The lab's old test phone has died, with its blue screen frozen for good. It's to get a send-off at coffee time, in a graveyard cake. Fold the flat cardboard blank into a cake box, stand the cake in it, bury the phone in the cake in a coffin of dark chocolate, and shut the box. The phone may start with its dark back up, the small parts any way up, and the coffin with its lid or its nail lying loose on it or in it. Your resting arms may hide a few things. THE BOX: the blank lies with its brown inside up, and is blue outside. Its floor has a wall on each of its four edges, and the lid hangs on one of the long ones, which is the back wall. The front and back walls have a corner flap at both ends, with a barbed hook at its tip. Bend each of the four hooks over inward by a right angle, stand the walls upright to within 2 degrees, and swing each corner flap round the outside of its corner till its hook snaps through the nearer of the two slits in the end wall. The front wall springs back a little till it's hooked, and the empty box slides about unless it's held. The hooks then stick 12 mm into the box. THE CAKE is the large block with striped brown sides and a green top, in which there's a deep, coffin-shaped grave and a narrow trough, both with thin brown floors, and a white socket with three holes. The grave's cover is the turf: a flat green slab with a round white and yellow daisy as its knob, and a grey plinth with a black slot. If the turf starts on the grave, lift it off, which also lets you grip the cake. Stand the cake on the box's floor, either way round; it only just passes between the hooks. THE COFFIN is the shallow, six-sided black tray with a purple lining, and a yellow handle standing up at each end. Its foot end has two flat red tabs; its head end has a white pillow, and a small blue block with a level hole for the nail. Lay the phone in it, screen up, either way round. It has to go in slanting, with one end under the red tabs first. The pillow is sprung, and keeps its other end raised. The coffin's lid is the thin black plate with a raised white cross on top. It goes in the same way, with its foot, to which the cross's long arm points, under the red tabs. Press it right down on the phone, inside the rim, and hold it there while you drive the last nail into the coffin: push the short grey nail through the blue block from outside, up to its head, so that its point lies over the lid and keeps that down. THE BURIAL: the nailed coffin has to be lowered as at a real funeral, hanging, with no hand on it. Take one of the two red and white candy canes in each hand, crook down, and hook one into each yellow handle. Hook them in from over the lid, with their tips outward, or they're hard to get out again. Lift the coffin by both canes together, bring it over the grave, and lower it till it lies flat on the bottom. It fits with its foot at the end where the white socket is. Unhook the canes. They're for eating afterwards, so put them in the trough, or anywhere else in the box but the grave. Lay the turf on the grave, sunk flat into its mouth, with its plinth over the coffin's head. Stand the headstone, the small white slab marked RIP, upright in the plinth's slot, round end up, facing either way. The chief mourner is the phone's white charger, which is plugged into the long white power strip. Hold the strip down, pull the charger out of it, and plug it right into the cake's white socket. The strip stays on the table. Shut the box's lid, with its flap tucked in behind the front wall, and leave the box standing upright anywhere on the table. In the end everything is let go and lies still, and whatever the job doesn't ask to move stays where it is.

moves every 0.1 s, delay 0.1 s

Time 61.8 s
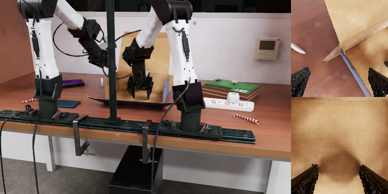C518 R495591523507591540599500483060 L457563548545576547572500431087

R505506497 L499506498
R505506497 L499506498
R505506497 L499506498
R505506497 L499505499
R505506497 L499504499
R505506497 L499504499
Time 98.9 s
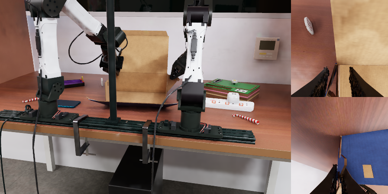C518 R531573542448582525462504407003 L463570547506575565599503488030

R508503501501498494498 L497508497
R508503501501499494498 L497508497
R508503502502499494498 L497508497
R507503502502499494498 L497508498
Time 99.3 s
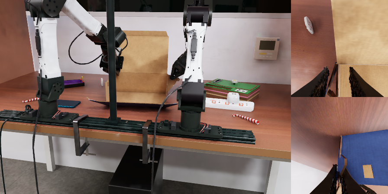C518 R531573542448582525463504407003 L463570547506575565599503488030

R507503501501499495498 L497508498
R507503501502499495498 L497507498
R507503502502499495498 L497507498
R507503501501499495498 L497507498
R507503501501499495498 L497507498
R507503502502499495498 L497507498
R507503502502499495498 L497507498
R507503501501499495498 L497507498
R507503501501499495498 L497507498
R507503502502499495498 L497507498
R507503502502499495498 L497507498
R507503501501499495498 L498505499
R507503501501499495498 L498504499
R507503502502499495498 L499504500
R507503502502499495498 L499504500
R507503501501499495498 L499504500
R507503501501499495498 L499504500
R507503502501499495498 L499503500
R507503502501499495498 L499503500
R507503502501499495498 L499503500
R507502502502499495498 L499503500
R507502502501499495498 L499503500
R507503502501499495498 L499503500
R507502502501499495498 L499503500499500501495
R507502502501499495498 L499503500499500501495
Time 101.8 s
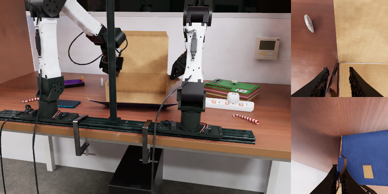C518 R531573542448582525463505407003 L463571546505576565599504488028

R507502502501499495498 L500503500499500500494
R507502502502499495498 L501503500499500500494
R507502502502499495498 L501503500499500499494
R506502502501500495498 L503503500499501499494
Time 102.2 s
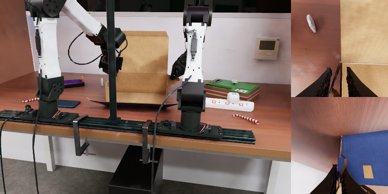C518 R531573542448582524464505407003 L462571547503576565599505489020

R506502502501500495498 L504503500499501499494
R506502502501500496498 L504503500499501498494
R506502503501500496498 L505503499499502498494
R506502502501500496498 L505503499499502498495
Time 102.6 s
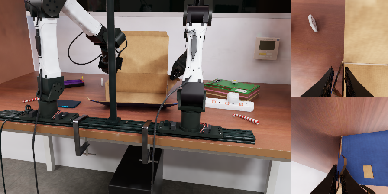C518 R531573542449582524464505407003 L461571547502576565599506490016

R506502502501500496498 L505503499499502498495
R506502502501500496498 L505503499499502498507
R506502502501500496498 L505503499
R506502502501500496498 L505503499
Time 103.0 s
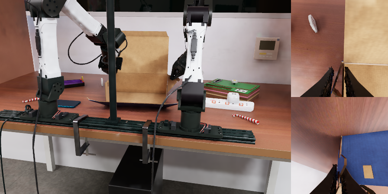C518 R531573542449582524464505407003 L461571547502576565599506490016

R506502502501500496498 L505503499
R505502502501500496498 L504502499
R505501502501500497498 L504502499
R504501502501500497498 L503502499
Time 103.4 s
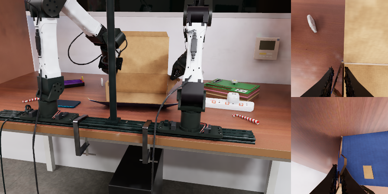C518 R532573542449583524464505407003 L462571547503576565599505489016

R504501502501500497498 L503502499
R504501502 L503502499
R504501502 L503502499
R504501502 L503502499
R504501502 L503502499
R504501502 L503502499
R504501502 L503502499
R504501502 L503502499
R504501502 L503502499499501499514
R504501502 L503502499499501499510
R504501502
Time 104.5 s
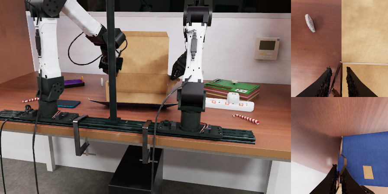C518 R532573542449583524464506407003 L462571546505576564599504488024

R504501502 L498499501
R504501502
R504501502
R504501502
R504501502
R504501502
R504501502 L499493496
R504501502 L498488491
R504501502 L498482487
R504501502 L499475485
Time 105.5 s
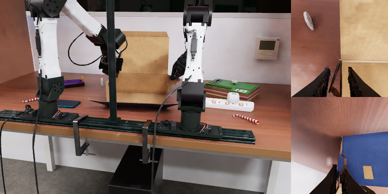C518 R532573542450583524465506407003 L462572544504578562599505487026

R504501502 L500473494505498498500
R504501502 L500474500506498498500
R504501502 L500476504507498498500
R504501502 L500476505507498498500
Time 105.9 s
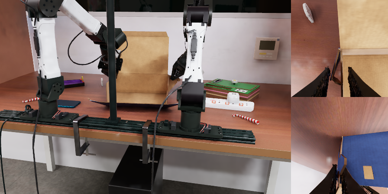C518 R532573542450583524465506407003 L462572540504580559599505487026

R503501502 L500476505507498498500
R504501502 L500476505507499498500
R504501502 L500476505507499498500
R504501502 L500476505507499498500
R504501502 L500476505507499498500
R504501502 L500476505507499498500
R504501502 L500476505507499498500
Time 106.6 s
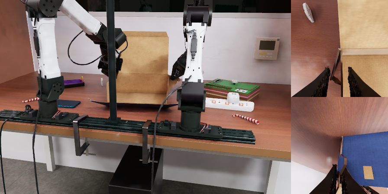C518 R532573542450583524465506406003 L462571540504580559599505487026

R503501502 L500479505506499499500
R503501502 L500486505505499499500
R503501502 L497492506503498501500
R503501502 L496495507503497501500
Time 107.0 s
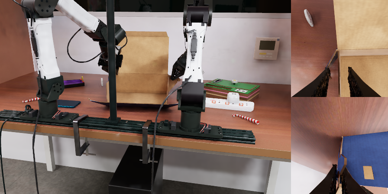C518 R532573542450583524465507406004 L463567540507578562599502486026

R503501502 L496495507503497501500
R503501502 L496495507502498501500
R503501502 L496495507502498501500
R503501502 L496495507503498501500
R503501502 L496495507503497501500
R503501502 L496495506502497501500
R503501502 L496495507502497501500
R503501502 L496495507503498501500
R503501502 L494494506498503502485
R503501502 L492494505493508503485
R503501502 L492492504489512504493
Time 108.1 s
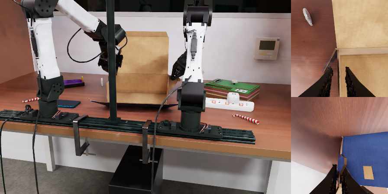C518 R532573542450583524465507406004 L463568538508581558598503483012

R503501502 L493489508489515503500
R503501502 L495490508488517503500
R503501502 L495494507487518503500
R503501502 L495499506486518504500
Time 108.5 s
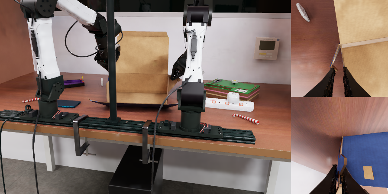C518 R532573542450583524465507406004 L460564538513589544595501469012

R503501502 L494502505486519504500
R503501502 L496502507491514503500
R503501502 L498502508497509502500
R503501502 L498502508499505501500
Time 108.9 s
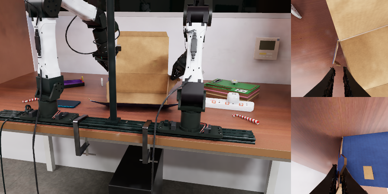C518 R532573542450583524465507406004 L460564537516594531590499456012

R503501502 L496503508499502502500
R503501502 L495503508
R503501502 L494503509
R503501502 L494503509
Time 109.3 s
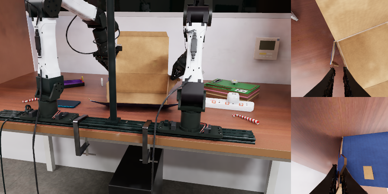C518 R532573542450583524466507406004 L460564537518594530588499453012

R503501502 L494503509
R503501502 L494504509
R503501502 L494504509
R503501502 L494504508
R503501502 L494504508
R503501502 L494504509
R503501502 L492505511500500503500
R503501502 L491506513499499504500
R503501502 L491506513499499504500
R503501502 L492505512500499503500
R503501502 L493502507
R503501502 L495501505
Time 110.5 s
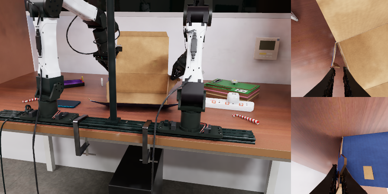C518 R532573542450583524466507406004 L460564538517594530588499453012

R503501502 L495501505
R503501502 L495501505
R503501502 L494501506
R503501502 L493501506
R503501502 L493501506
R503501502 L493501506
R503501502 L494501506
R503501502 L494501506
R503501502 L496501505
R503501502 L496501505
R503501502 L496501505
R503501502 L496501505
R503501502 L496501505
R503501502 L496501505
R503501502 L496502505
R503501502 L496502503
R503501502 L497502502
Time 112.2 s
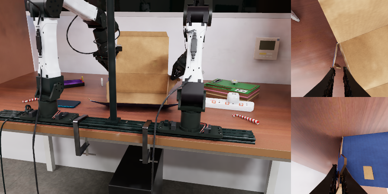C518 R532573542450583524466507406004 L459564539516594530589500454011

R503501502 L498501502
R503501502 L499501502
R503501502 L499501502
R503501502 L499501501
R503501502 L499501501
R503501502
R503501502 L499501501
R503501502
R503501502
R503501502
R503501502
R503501502
R503501502
R503501502 L496503502500507499500
R503501502 L493507503500514499500
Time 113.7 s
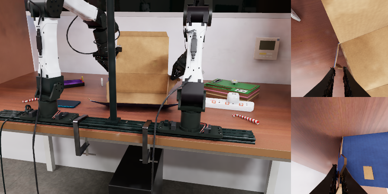C518 R532573542450583524466507406004 L458565539515594530588501453011

R503501502 L495511502500515499500
R503501502 L501515499499514499500
R503501502 L503516493497510499500
R503501502 L503518492496506500500
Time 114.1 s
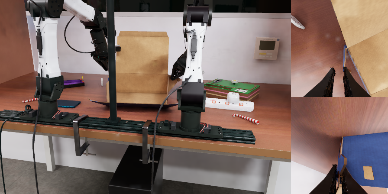C518 R532573542450583524466507406004 L456565543518593531583503445011

R503501502 L503517493497504499500
R503501502 L503517493497503499500
R503501502 L503518492496502499500
R503501502 L503518493496501499500
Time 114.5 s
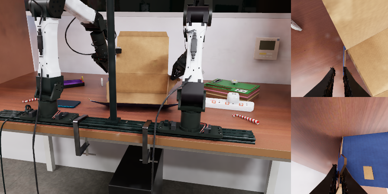C518 R532573542450583524466507406004 L457567543518593531581503442011

R503501502 L503517493496501499500
R503501502 L502515491496501499500
R503501502 L502512491497501499500
R503501502 L502511491497501499500
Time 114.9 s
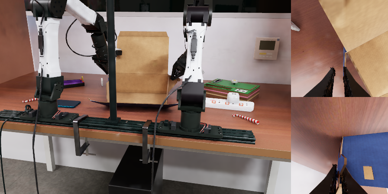C518 R532573542450583524466507406004 L457569544518594530581503442011

R503501502 L502511491497501499500
R503501502 L502511490497501499500
R503501502 L502510491497501499500
R503501502 L501510490497501499500
R503501502 L502510491497501499500
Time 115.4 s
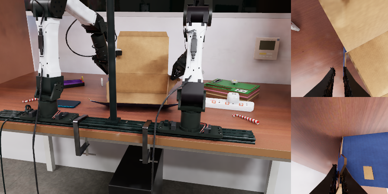C518 R532573542450583524466507406004 L457569544518594530581503442011

R503501502 L502510491497501499500
R503501502 L502510491497501499500
R503501502 L502510491497501499500
R503501502 L502510491497501499500
R503501502 L501509491497501499500
R503501502 L501509491497501499500
R503501502 L501509491496501499500
R503501502 L501509491496501499500
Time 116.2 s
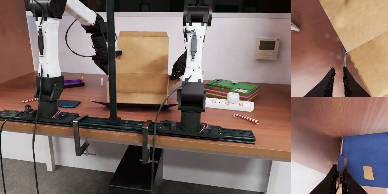C518 R532573542450583524466507406004 L457569544519593531581503442011

R503501502 L501509491496501499500
R503501502 L500509493496508499500
R503501502 L498509494496515500500
R503501502 L497509496497521500500
R503501502 L496509497497524501500
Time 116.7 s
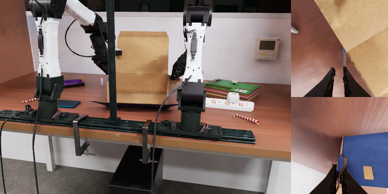C518 R532573542450583524466507406004 L457569544522593529577502436011

R503501502 L496508498497526502500
R503501502 L496508500497526502500
R503501502 L496508501497527502500
R503501502 L496508501498527502500
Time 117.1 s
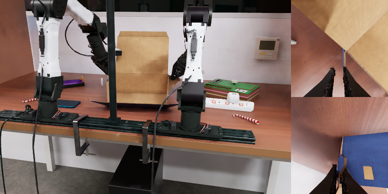C518 R532573542450583524466507406004 L456569545529593522558502418011

R503501502 L496508501498527502500
R503501502 L496508501498526502500
R503501502 L495508502498526502500
R503501502 L495507503499526502500
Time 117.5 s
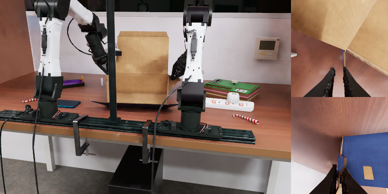C518 R532573542450583524466507406004 L456569547533593515538502408011

R503501502 L496508501499519502500
R503501502 L496508499499512502500
R503501502 L496508498498506503500
R503501502 L496508497497503502500
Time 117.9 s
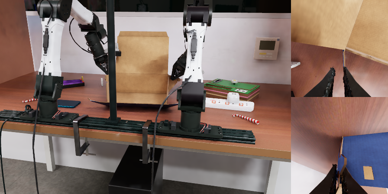C518 R532573542450583524466507406004 L455569548535593511521503402011

R503501502 L496508497497502502500
R503501502 L496508497497501502500
R503501502 L496508497497500502500
R503501502 L496508497497500502500
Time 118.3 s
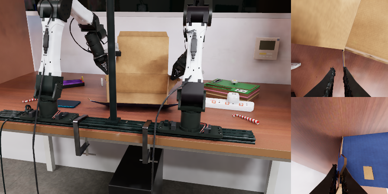C518 R532573542450583524466507406004 L455569548535593510519504402011

R503501502 L496508497497500502500
R503501502 L496508496496500502500
R503501502 L496508496496500502500
R503501502 L496508497497500502500
R503501502 L496508497497500502500
R503501502 L496508497497500502509
R503501502 L496508496496500502509
R503501502 L496508496496500502500
R503501502 L497508497497500502500
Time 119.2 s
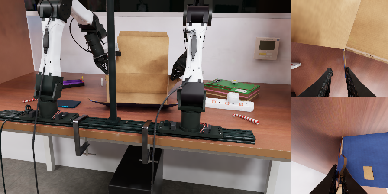C518 R532573542450583524466507406004 L455569548535593510519504402020

R503501502 L497508497497500502500
R503501502 L497508497497500502500
R503501502 L497502496497497502500
R503501502 L498497495497494502500
R503501502 L498492494497491502500
R503501502 L500486496498489501500
R503501502 L502479498500488499500
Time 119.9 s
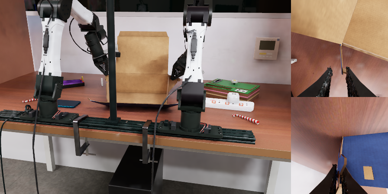C518 R532573542450583524466507406004 L453570546531595508524500403020

R503501502 L503474499502488498500
R503501502 L505473502504491498500
R503501502 L506473503505494497500
R503501502 L507474504506496497500
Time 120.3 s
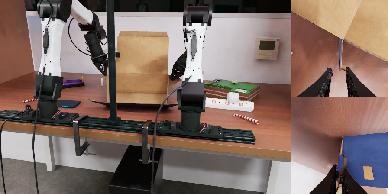C518 R532573542450583524466507406004 L452570545529595506532496405020

R503501502 L507474505507498497500
R503501502 L507474505507498497500
R503501502 L507474504507499497500
R503501502 L507474504507499497500
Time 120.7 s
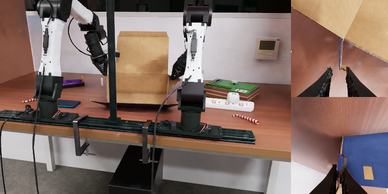C518 R532573542450583524466507406004 L452570545529596507534496406020

R503501502 L508474504507499497500
R503501502 L508474504507499497500
R503501502 L507474504507499497500
R503501502 L507474504507499496500
R503501502 L507474504507499496500
R503501502 L507475504507499497500
R503501502 L507475504506499497500
R503501502 L507475503506499497500
R503501502 L507475504507499497500
R503501502 L507475505507499496500
R503501502 L507475504507499497500
R503501502 L507476503506499497500
R503501502 L507476503506499497500
R503501502 L507476504507499497500
R503501502 L507475504507499496500
R503501502 L507476503506499497500
R503501502 L500500500500500500500
R503501502
R503501502
R503501502 L502497499
R503501502 L503496499
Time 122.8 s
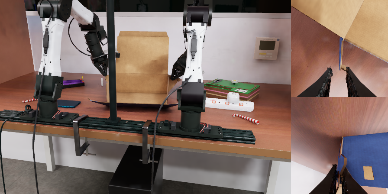C518 R532573542450583524466507406004 L452571545528596506535496406020

R503501502 L502496499
R503501502 L502488498502492498510
R503501502 L502479495504485498510
R503501502 L502474494505478497505
R503501502 L504467496508475496500
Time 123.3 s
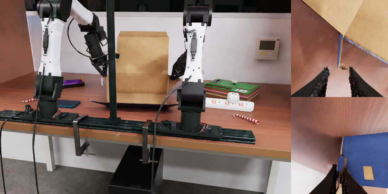C518 R532573542450583524466507406004 L451570543527596508543495410029

R503501502 L505469496509473495500
R503501502 L504474494507472496500
R503501502 L502479493506471496500
R503501502 L502481494506471496500
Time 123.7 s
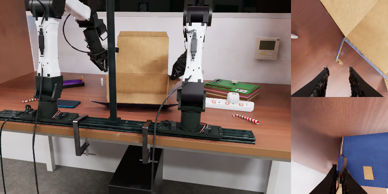C518 R532573542450583524466507406004 L452565542526595520561500421029

R503501502 L501482494507470496500
R503501502 L501483495507470495500
R503501502 L500485495507470495500
R503501502 L499487495507470495500
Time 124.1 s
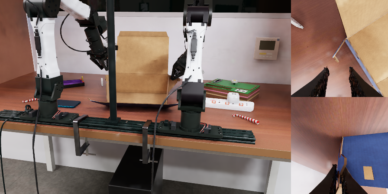C518 R532573542450583524466507406004 L453563540521593530579501439029

R503501502 L499489495508470496500
R503501502 L499490495508470496500
R503501502 L498492496509469495500
R503501502 L497494497509470495500
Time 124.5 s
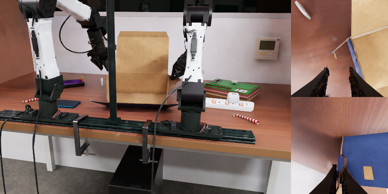C518 R532573542450583524466507406004 L454563537514592538592502461029

R503501502 L496493498508477496500
R503501502 L497493499507480496500
R503501502 L498493500507483496500
R503501502 L499494499507484496500
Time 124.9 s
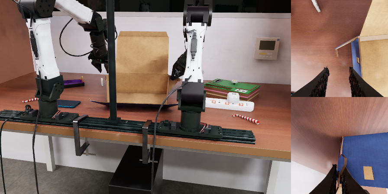C518 R532573542450583524466507406004 L453565536506590543598503481029

R503501502 L499495499508484496500
R503501502 L499493500507487496500
R503501502 L499491500506491497500
R503501502 L500489502506494497500
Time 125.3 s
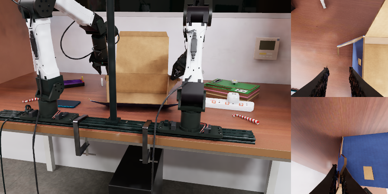C518 R532573542450583524466507406004 L453567535501589545600502493029

R503501502 L501489501506496497500
R503501502 L501489501505497497500
R503501502 L501489501505498498500
R503501502 L502488501505498498500
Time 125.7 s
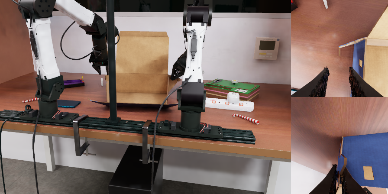C518 R532573542450583524466507406004 L452567536500589546600502496029

R503501502 L501488501505498498500
R503501502 L502488501505498497500
R503501502 L502488501505498497500
R503501502 L502488501505498497500
R503501502 L502488501505498497500
R503501502 L501488501505498497500
R503501502 L501488501505499497500
R503501502 L501489501504499498500
R503501502 L500491502504498498500
R503501502 L499492502504498498500
R503501502 L499492502504498498500
R503501502 L500492502504498498500
R503501502 L500492502504498498500
R503501502 L500492502504498498500
R503501502 L500492502504498498500
R503501502 L500492502504498498500
R503501502 L500492502504498498500
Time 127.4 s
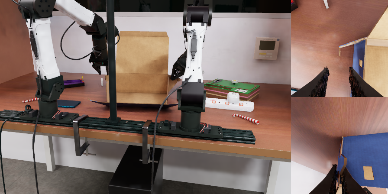C518 R532573542450583524466508406004 L452567536500589546600502496029

R503501502 L499492501503499498500
R503501502 L499492501503499499500
R503501502 L500494501
R503501502 L500497501
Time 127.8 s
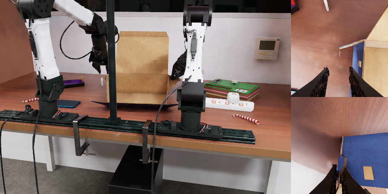C518 R532573542450583524466508406004 L452566536501588548600501497029

R503501502 L500497501
R503501501 L500497500
R503501502 L500497500
R503501502 L500497500
R503501502 L500497500
R503501502 L501497500
R503501502 L501498500
R503501502
